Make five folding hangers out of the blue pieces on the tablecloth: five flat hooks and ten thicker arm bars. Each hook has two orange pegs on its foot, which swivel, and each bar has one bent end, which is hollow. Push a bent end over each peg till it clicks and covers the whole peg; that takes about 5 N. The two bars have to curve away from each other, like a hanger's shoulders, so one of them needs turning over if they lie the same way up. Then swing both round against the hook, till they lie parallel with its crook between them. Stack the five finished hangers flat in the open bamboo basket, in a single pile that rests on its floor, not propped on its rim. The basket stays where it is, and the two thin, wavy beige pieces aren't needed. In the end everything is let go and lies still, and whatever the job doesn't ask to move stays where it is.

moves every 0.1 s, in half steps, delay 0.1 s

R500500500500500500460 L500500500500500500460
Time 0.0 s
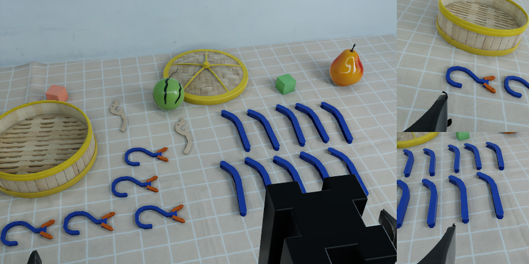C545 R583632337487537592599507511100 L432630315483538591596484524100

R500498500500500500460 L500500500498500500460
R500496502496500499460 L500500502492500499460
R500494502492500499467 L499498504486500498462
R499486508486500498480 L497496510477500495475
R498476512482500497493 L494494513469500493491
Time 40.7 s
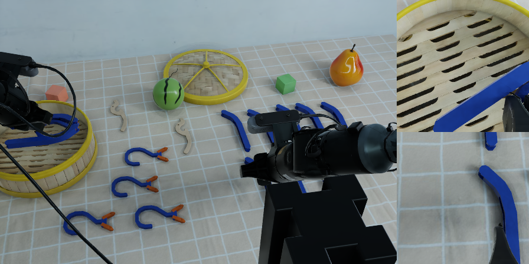C545 R535649372493582557599498515035 L421637392520588543594495466006

R503506507 L465554529505504507495
R503506505 L478538523505502505495
R503506505 L490512515506502503495
R503506505 L494496511508500503495
R504504503 L495488509506500503495
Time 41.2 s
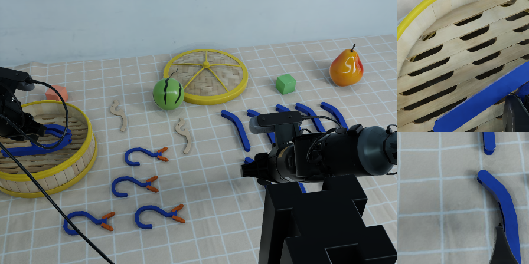C545 R535649373492581558599498515035 L418647395520588543593496464006

R502502502 L495490507
L495490505
L497490506
L497492506
L497492504
L497494504
L498494502
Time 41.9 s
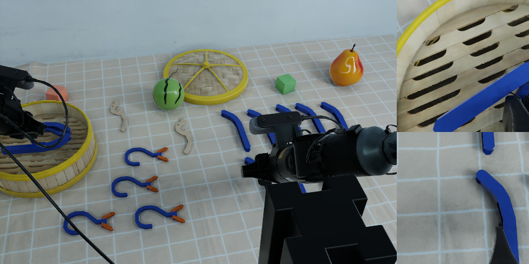C545 R535650373493581558599498516035 L417646396519588544594497465006

L500496502
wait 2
L500506500
L500516500
L500532498
L503550496
L505550495
L505546493
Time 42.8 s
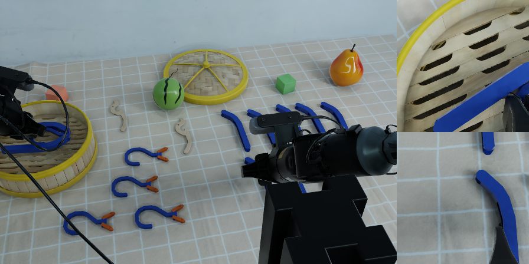C545 R535650373493581558599498516035 L416649397518587546593500464006

L505532493
L505524493
L505520493496500497514
L505520493496500497508
L505520491
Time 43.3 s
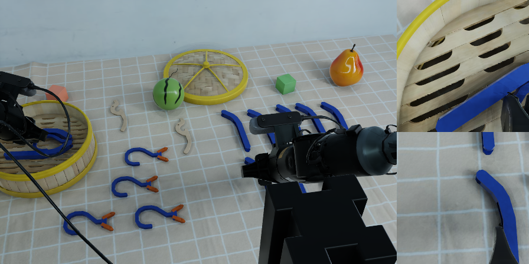C545 R535650373493581558599498516035 L416651397517587547593501464015

L505520491494498497500
L505518493
L503512496
L502508498
L502504498
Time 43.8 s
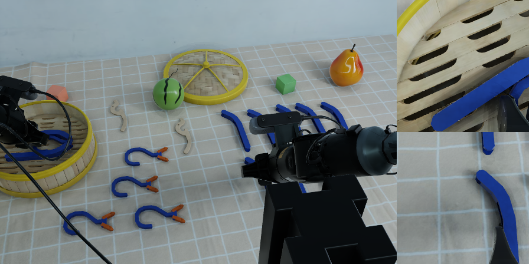C545 R535650373493581558599498516035 L417653396518587545593499464014

hold
hold
hold
hold
L500474500
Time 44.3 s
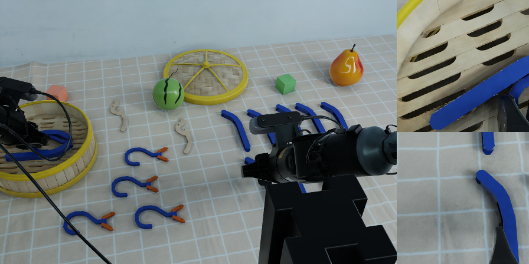C545 R535650373493581558599498516035 L417653396518587545594499465014

L500450500
L506408489502504500514
L513372482502506500514
L532380446504510499508
L546406416504512499500
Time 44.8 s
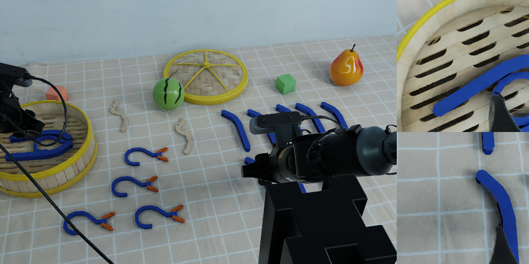C545 R535650373493581558599498516035 L419639393519587545593498464028

L563456382502516500500
L578492362500520500500
L578534366500518500500
L575562375502516502500
L563576400503512505500
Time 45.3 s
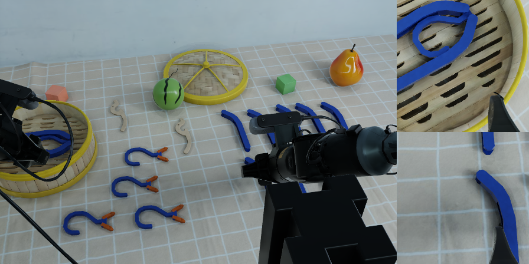C545 R535650373493581558599498516035 L433639365524588541589496455028

L550576416503510507500
L531548450505506505500
L518524474505504505500
L509502495506502503500
L506494501506502503500
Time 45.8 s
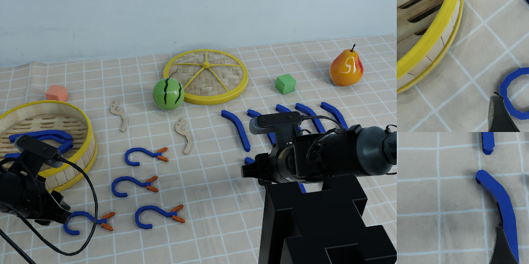C545 R535650373493581558599498516035 L439651353523589540588499452028

L504492503
L504492503
L504492503
L504492501
L504494501
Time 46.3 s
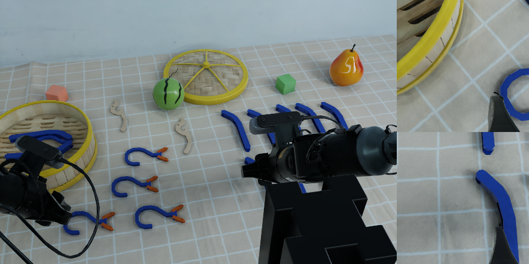C545 R535650373493581558599498516035 L440650353522588541588500452028

hold
hold
hold
hold
R499514504 L501514504
R499526510 L503526507
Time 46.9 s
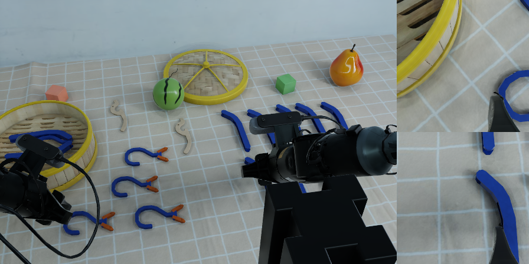C545 R535650373493581558599498516035 L440650353523588542587501451028

R498546514 L505550511498502498500
R498560516 L505568511
R499552510 L503562508
R501540504 L501546504
R504522499 L500526502
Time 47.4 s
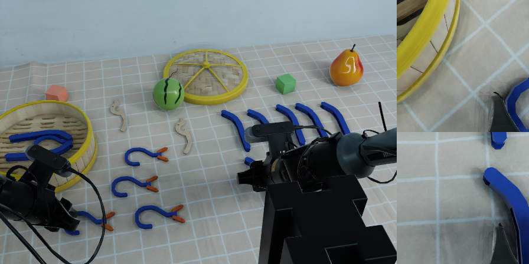C545 R534659376491581558599499516035 L441659355524588542587500450028

R505512497 L500516500
R505506495 L500512498
R505506495 L500512498
R505506495 L500512498
R505506495 L501510496
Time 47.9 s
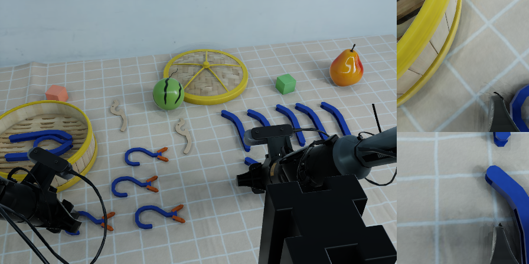C545 R534660377491581559599499516035 L441660356524588542587500450028

R505504497 L500508498
R503502496 L498504498
hold
hold
hold
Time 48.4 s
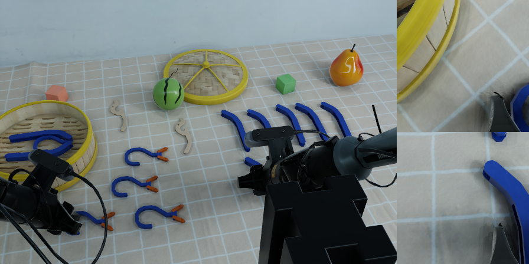C545 R534661376492581558599498516035 L441661355524588541587499450028

hold
R500500500500500500464 L500500500500500500472
R500500500500500500464 L500500500500500500472
R500500500500500500479 L500500500500500500486
R500500500500500500489 L500500500500500500494
R500500500500500500489 L500500500500500500494
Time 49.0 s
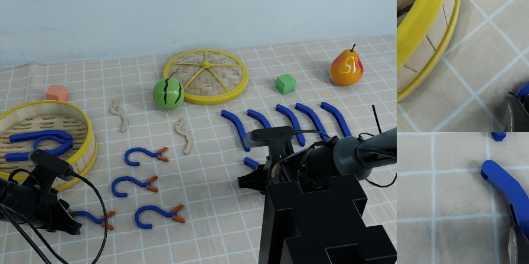C545 R534661376492581558599498516011 L441661355524588541587499450007

R500500500500500500489 L500500500500500500494
R500482500 L500482500
R500466500 L500464500
R481430491503494496490 L512434514
R462396484505488493490 L528408530506498499494
R426384465510474485490 L562404559509494493494
R400388447511464481490 L590412580510492489494
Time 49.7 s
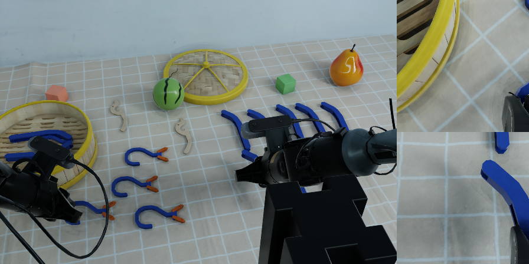C545 R530648373492580559597493523011 L445651359523588542587500451007

R393402440509464481490 L608418594512486486494
R397408441507466483490 L613422599511482481494
R431434460503478490490 L607436584509482481494
R461458476501488494490 L597444571507482481494
R485480492 L569462542506488487494
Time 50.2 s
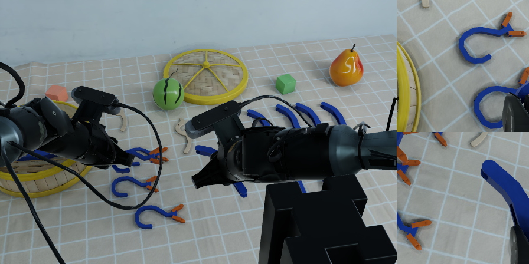C545 R511633363487579560588482543011 L467638376529583548591493459007

R494488499 L543474522503492490494
R496492501 L520482513505496495494
R496492501 L508484513
R494492501 L504484513
R494492501 L504484513
